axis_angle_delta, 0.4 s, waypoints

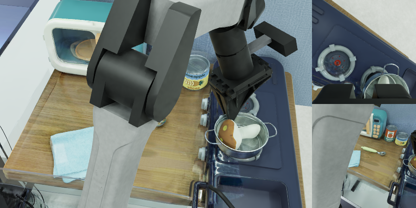R 339 -188 94, -3 -36 -93, -82 -52 23, 5. Camera -179 -133 658, 68 12 -73, 17 -99 0

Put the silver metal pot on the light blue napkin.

position: -1.2 15.3 1.5; rotation: -0.68 -0.73 -0.07 2.1; gripper: 0.0
